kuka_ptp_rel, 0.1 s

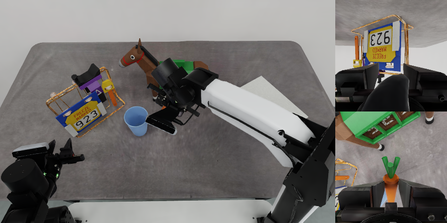R joints 44 108 94 -50 9 -110, 348 1 164, 42 20 -88, -38 -84 -38, 24. L joints 8 11 12 -23 2 0, 228 328 139, 91 11 -40, -12 99 -1, 43. Camera -5 8 695, 52 -1 -85, -1 -100 0

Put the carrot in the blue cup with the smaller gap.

R: PTP_REL {A1 1.50, A2 1.61, A3 2.94, A4 0.81, A5 1.38, A6 -6.13}
R: GRIP(0.0)
L: GRIP(42.4)
